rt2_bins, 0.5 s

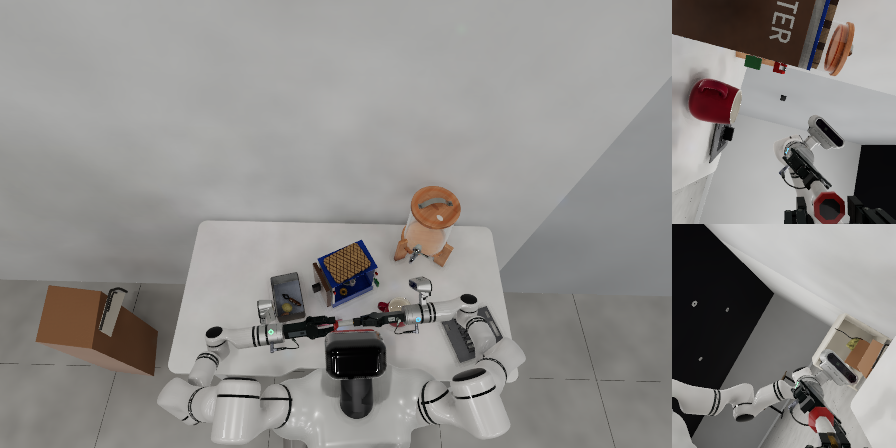R 241 -24 248, -11 99 1, 49 6 -87, 9. L 234 49 247, 11 -99 3, 25 5 97, 44. Camera -93 44 1396, 50 -1 -87, -3 -100 0

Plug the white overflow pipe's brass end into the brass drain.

0 128 128 128 128 128 128 255 128 125 128 128 128 128 69
